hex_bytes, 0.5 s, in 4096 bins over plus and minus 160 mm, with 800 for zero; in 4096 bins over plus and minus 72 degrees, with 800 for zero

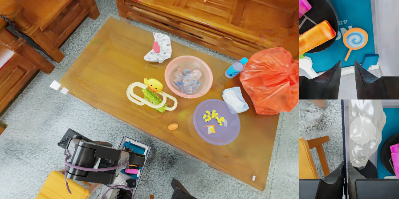R -155 888 -231, -59 77 24, 39 0 92, 5. L -130 911 -39, -16 98 -12, -82 -6 58, 22. Camera 986, 0 95 32, 100 0 0

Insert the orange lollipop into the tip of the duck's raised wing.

800800800800800800FFF7A57F68778077E77E9C1E
